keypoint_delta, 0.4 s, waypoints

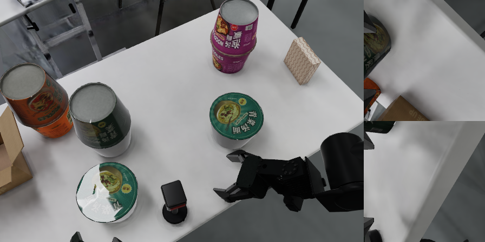R 103 739 231, -64 71 28, -40 0 -91, 88. L -182 680 67, -47 72 51, -82 -57 6, 76. Camera 781, 0 89 46, 100 0 0

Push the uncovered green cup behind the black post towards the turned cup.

R495500503502500503498499495 L504541529503502499495497499
